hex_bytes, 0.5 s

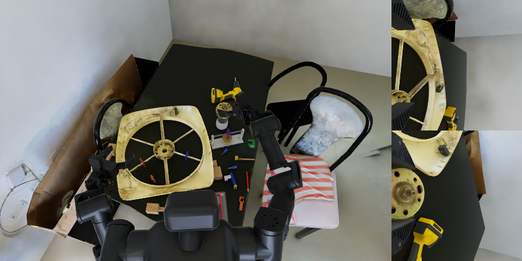R 142 999 855, -55 51 66, 76 -1 64, 80. L -375 965 571, 25 27 93, 97 -2 -25, 108. Camera 1185, -1 82 57, 100 2 0

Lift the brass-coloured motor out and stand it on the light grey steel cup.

78580A854820810801A29800800800800800800000
